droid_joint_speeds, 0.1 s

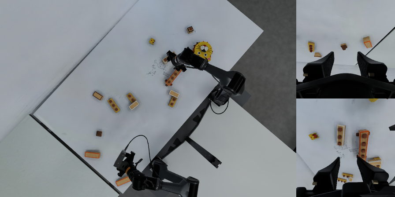R joints 8 93 -78 3 66 103, 350 -231 132, 18 15 -97, -98 8 -17, 50. L joints 31 48 -40 -17 53 28, 213 366 168, 56 10 -82, -18 98 -1, 54. Camera 284 52 1340, 3 -3 -100, -75 -66 0

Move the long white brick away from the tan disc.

[-0.11, 0.31, -0.19, -0.15, 0.04, 0.09, 0.51, 0.00, 0.00, 0.00, 0.00, 0.00, 0.00, 0.45]
